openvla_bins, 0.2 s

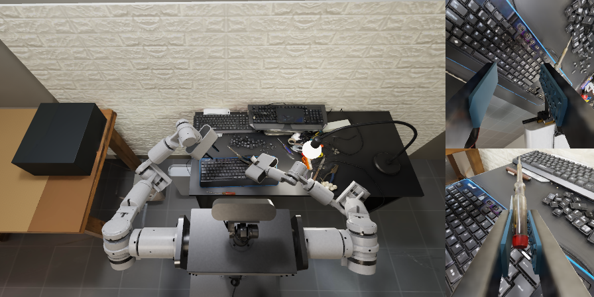R 113 58 1326, -64 -29 71, 67 -66 34, 12. L -47 27 1250, 38 39 84, 62 -78 9, 40. Camera 1283, -2 -49 -87

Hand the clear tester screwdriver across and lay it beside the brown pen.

97 132 116 121 122 110 0 147 127 133 126 127 114 110
